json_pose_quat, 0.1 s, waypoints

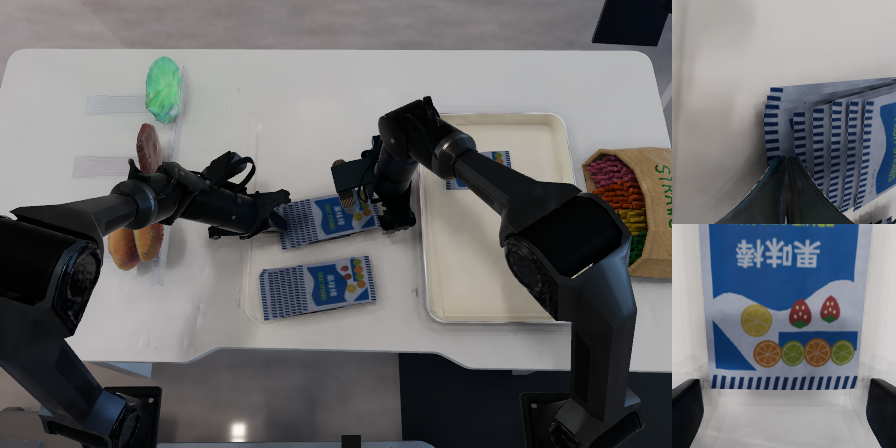R 337 -58 25, -4 10 -99, 97 23 -2, 85. L 301 106 19, 12 -56 -82, 18 -80 57, 0. Camera -25 -1 857, 36 2 -93, 1 -100 -1
{"right": {"position": [0.337, -0.058, 0.025], "rotation": [0.047, -0.621, -0.782, -0.026], "gripper": 0.085}, "left": {"position": [0.301, 0.106, 0.019], "rotation": [0.299, 0.948, 0.103, 0.032], "gripper": 0.000}}

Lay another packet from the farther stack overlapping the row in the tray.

{"right": {"position": [0.336, -0.055, 0.024], "rotation": [0.052, -0.622, -0.781, -0.022], "gripper": 0.086}, "left": {"position": [0.299, 0.107, 0.017], "rotation": [0.291, 0.951, 0.100, 0.026]}}
